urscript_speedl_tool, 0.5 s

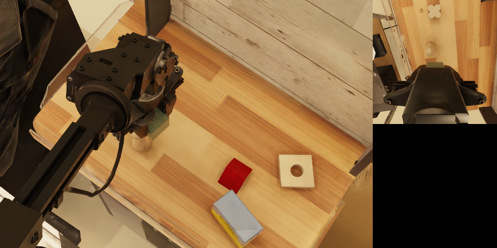R -41 647 235, 0 100 0, 71 0 70, 28. Camera 767, 0 94 33, 100 0 0

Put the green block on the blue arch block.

speedl(in_tool([-0.113, 0.003, -0.030, 0.00, 0.01, 0.05]), a=5)
rq_move(255)
